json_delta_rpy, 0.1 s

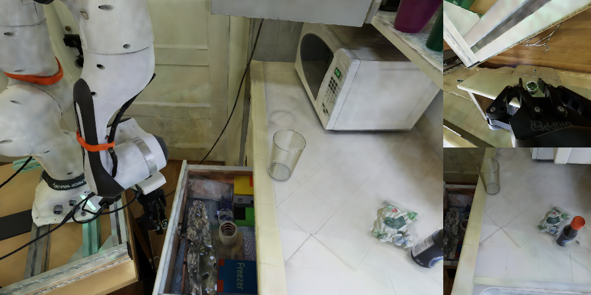R 180 -158 -144, 7 -37 -93, 42 85 -31, 42. Camera 211 -565 555, 27 66 -70, 92 -38 0

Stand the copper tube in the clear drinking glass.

{"arm": {"position": {"x": 0.5, "y": 0.4, "z": 1.5}}}
